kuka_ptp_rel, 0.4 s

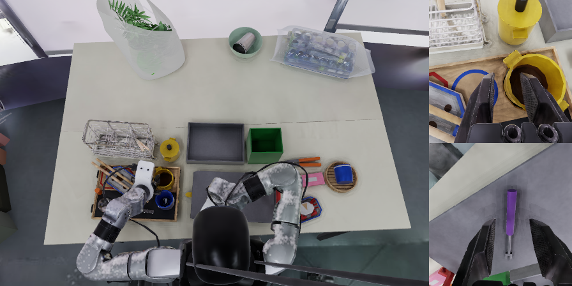R joints -102 -32 87 -35 16 53 65, 178 -3 68, 0 1 -100, 55 83 0, 36. L joints -4 75 4 -30 -93 50 24, 277 204 73, 65 -16 -74, -24 -97 1, 27. Camera -26 20 1103, 37 -1 -93, -3 -100 0

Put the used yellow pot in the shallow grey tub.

R: PTP_REL {A1 1.54, A2 0.68, A3 1.63, A4 0.39, A5 -1.07, A6 0.15, A7 -1.62}
R: GRIP(34.5)
L: PTP_REL {A1 0.11, A2 0.21, A3 0.03, A4 0.33, A5 0.00, A6 -0.05, A7 -0.42}
L: GRIP(0.0)
